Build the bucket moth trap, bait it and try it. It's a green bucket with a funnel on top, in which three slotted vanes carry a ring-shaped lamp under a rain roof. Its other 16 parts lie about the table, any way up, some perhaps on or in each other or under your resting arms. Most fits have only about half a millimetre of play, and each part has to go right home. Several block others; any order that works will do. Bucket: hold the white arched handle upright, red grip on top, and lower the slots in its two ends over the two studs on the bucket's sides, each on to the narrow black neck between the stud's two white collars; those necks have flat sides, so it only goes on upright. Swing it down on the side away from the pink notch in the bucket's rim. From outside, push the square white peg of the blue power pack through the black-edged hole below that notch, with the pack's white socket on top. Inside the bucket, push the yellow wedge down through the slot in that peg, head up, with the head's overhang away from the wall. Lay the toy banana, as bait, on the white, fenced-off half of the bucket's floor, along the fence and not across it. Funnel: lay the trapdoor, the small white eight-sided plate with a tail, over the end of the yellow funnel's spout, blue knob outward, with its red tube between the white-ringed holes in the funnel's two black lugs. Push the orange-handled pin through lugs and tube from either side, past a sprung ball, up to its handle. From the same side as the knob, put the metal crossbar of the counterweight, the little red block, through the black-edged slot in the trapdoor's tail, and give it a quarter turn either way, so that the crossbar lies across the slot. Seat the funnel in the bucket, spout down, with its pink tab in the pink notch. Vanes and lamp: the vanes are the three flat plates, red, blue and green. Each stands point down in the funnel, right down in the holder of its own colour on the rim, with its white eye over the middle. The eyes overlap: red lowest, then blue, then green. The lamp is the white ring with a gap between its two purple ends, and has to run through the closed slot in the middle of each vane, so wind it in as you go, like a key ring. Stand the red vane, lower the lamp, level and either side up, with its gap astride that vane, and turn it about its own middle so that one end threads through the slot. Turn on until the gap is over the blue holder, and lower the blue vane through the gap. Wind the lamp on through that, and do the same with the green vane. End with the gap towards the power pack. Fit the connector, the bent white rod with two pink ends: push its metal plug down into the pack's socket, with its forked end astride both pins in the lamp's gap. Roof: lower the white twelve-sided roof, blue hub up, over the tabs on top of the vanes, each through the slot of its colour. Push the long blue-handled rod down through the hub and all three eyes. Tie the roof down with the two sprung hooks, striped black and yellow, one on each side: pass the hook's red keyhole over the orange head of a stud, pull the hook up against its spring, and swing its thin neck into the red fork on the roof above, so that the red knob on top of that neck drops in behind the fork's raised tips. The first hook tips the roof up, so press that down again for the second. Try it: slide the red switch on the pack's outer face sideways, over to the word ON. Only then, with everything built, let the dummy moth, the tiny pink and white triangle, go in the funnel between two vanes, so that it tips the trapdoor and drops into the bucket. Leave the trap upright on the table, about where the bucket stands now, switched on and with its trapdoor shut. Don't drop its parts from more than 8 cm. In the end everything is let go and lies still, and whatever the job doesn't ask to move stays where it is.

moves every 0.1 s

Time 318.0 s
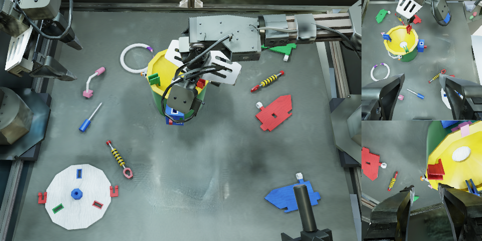C564 R515662355513596524410501543033 L450630342564577497504500600062

R527497498502478502500
R527502499502477502500
R526505498501477502500
R527509499501477501500
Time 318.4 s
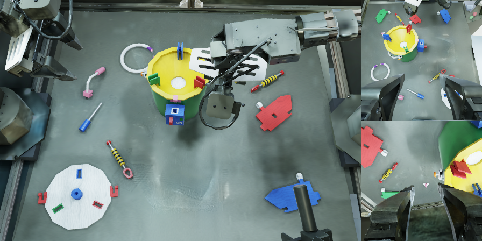C564 R525663355504596528401499517033 L450630342564577497504500600062

R527511499501477501500
R528515498502477501500
R528518498502477501500
R528522499502477501500
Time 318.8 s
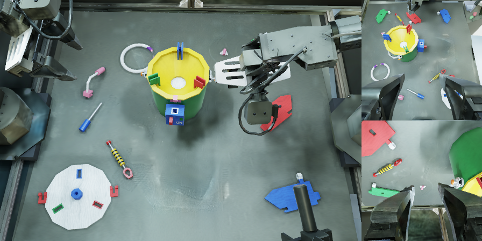C564 R535668355496595530401499490033 L450630342564577497504500600062

R528525498502477500500
R528529499502477500500
R527531499502477500500
R527533500501477500500
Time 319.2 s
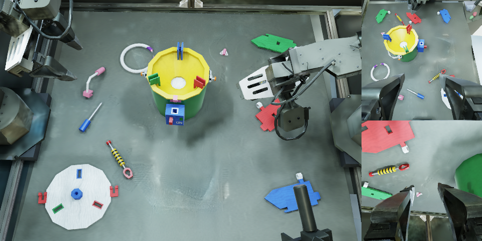C564 R545677355486595530407498463033 L450630342564577497504500600062

R526534501501478499500
R519525502501485499500
R514524503501489499500
R512524503501490499500
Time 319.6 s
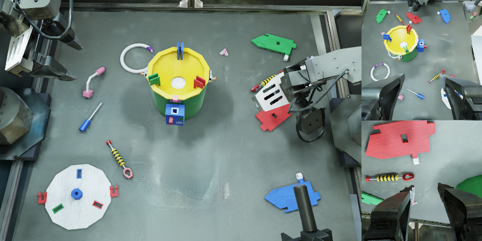C564 R551685355481594528416498446033 L450630342564577497504500600062

R512523503501490499500
R510520502501492499500
R506517503500495499500
R504516503500497498500
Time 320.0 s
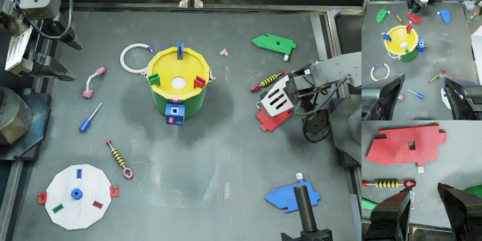C564 R553691356477594527420498440033 L450630342564577497504500600062

R503515503
R502514502
R502513503
R502513503
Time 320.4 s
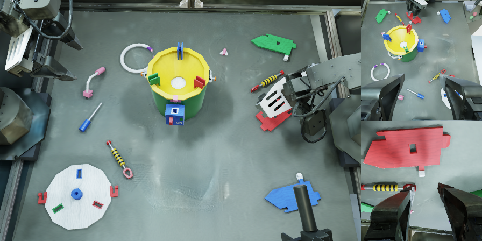C564 R552693356478594526421499438033 L450630342564577497504500600062

R503513503501499498500
R504510502
R504508501
R504506501
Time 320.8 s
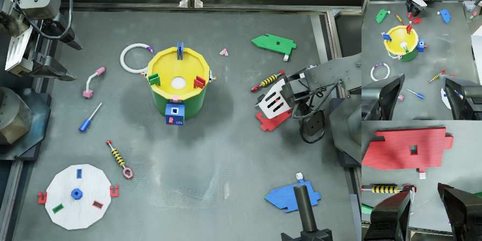C564 R552695357477594527422499438033 L450630342564577497504500600062

R504506501
R504506500
R504505500
R504504500
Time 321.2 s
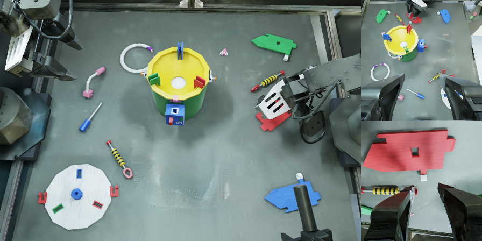C564 R553696357478594527422500438033 L450630342564577497504500600062

R502502501
R501502500
hold
hold
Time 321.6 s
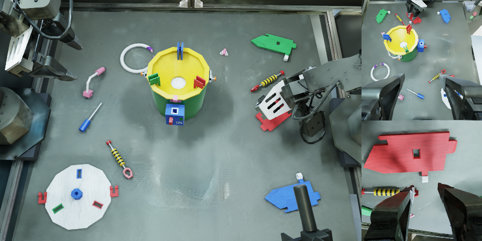C564 R553697357479594527422500438033 L450630342564577497504500600062

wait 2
R499506502
R497510503
R497512504
R499508503
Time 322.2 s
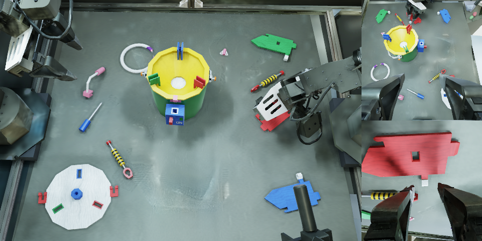C564 R552700358479594527422500438033 L450630342564577497504500600062

R499507503
R498506502
R499508503
R499508503
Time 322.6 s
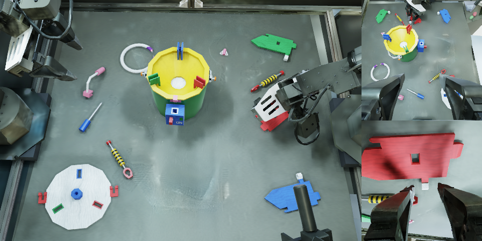C564 R552702358479594527422500438033 L450630342564577497504500600062

R499507502
R499506502
R500504501
R500502501
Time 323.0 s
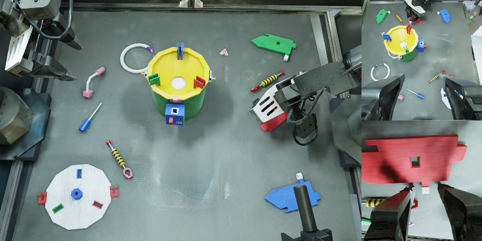C564 R551704359479594527422500438033 L450630342564577497504500600062

hold
hold
hold
R500500501499501500467
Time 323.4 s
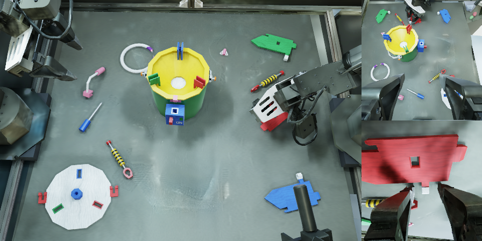C564 R551704359479594527422500438026 L450630342564577497504500600062

R501500501500501500467
R501500500500501500481
R500500500500500500492
R500500500500500500492
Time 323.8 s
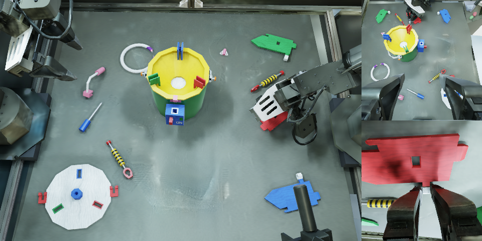C564 R551704359479594527421500439010 L450630342564577497504500600062

R500500499500499500492
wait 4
R499485500500500501492
R498470500500500502492
R493460501500502510492
R485455501499503517492
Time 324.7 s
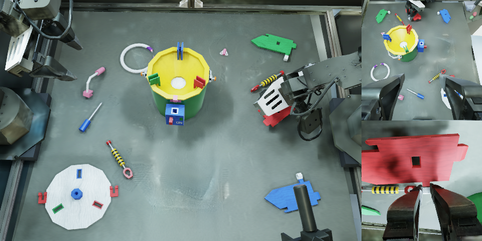C564 R551695359473592527421495438010 L450630342564577497504500600062

R481457502499502522492
R482463502499501522492
R483467503498502523492
R483468502498503523492
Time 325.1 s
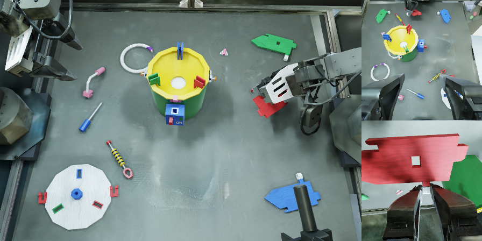C564 R545683360452584527424476439010 L450630342564577497504500600062

R481468502497502523492
R480468502497501522492
R480466503496501523492
R480464502495501523492
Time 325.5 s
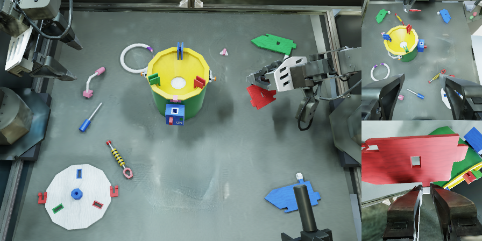C564 R539672360431568525433454442010 L450630342564577497504500600062

R478462502494500522492
R476461503494499522492
R473459503491498522492
R470456504490498522492
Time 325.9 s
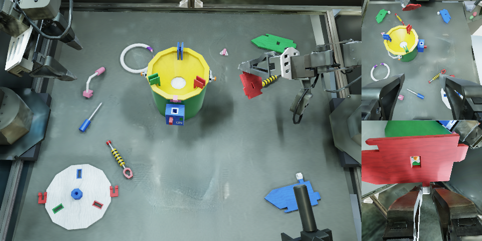C564 R531658361414547519450432446010 L450630342564577497504500600062

R468456504489495521492
R466458503489493520492
R467463503487491518492
R467465502485490516492
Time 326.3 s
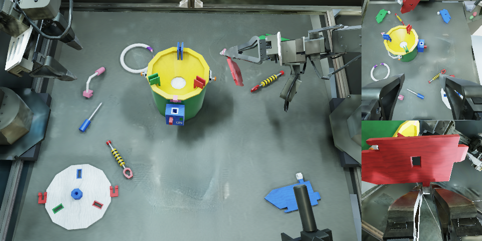C564 R521647361405530505471416454010 L450630342564577497504500600062

R469470503484488513492
R469472502484487511492
R472478503484486509492
R473480503484485508492
